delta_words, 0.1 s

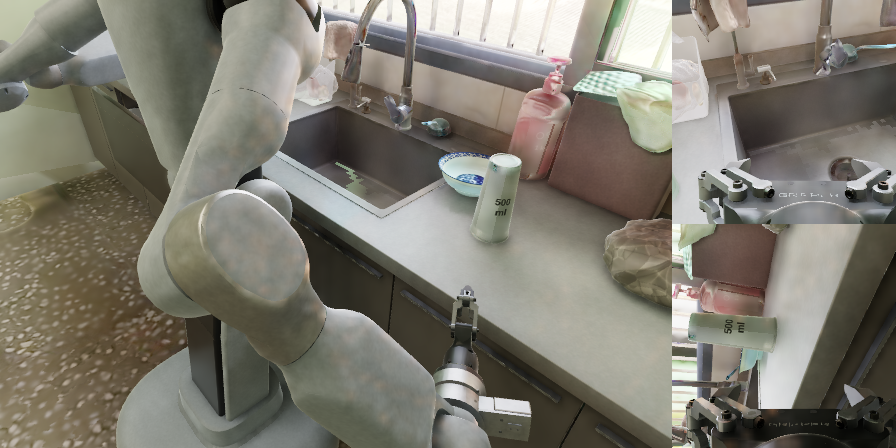R 224 573 531, 33 21 92, 6 97 -24, 102. L -210 458 1232, 75 56 35, 41 2 -91, 102. Camera 596, 0 59 81, 100 0 0

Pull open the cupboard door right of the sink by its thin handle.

R left 3 down 52 near 3 tipaway 5 cw 5 tipleft 6
